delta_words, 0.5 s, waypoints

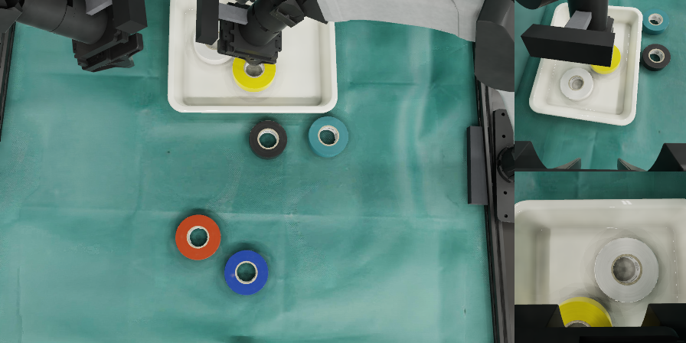R 26 761 341, -40 91 1, 1 -1 100, 24. L -172 642 292, 57 81 12, 14 5 -99, 41. Camera 797, 4 98 17, 100 -4 0

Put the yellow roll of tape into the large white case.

R right 1 down 8 near 2 tipnear 1 close 24 L left 1 away 1 tipaway 0 open 1
